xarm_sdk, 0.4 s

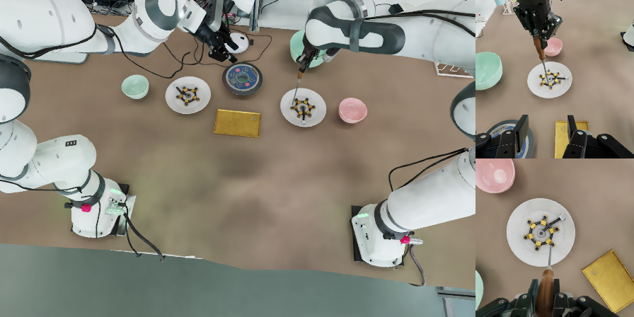R 486 -198 283, 1 1 -100, -82 57 0, 22. L 445 55 364, 3 -70 -71, -100 -1 -4, 49. Camera -230 -12 1044, 40 3 -92, 9 -100 1
right.set_servo_cartesian([486.3, -198.0, 283.2, 179.9, 0.9, -125.0])
right.set_gripper_position(211)
left.set_servo_cartesian([444.9, 55.3, 363.9, -177.2, -44.7, -91.3])
left.set_gripper_position(473)

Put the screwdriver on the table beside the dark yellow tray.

right.set_servo_cartesian([478.7, -180.9, 313.6, 177.6, 7.5, -104.8])
right.set_gripper_position(1)
left.set_servo_cartesian([450.7, 48.2, 363.4, -178.0, -46.7, -91.2])
left.set_gripper_position(465)
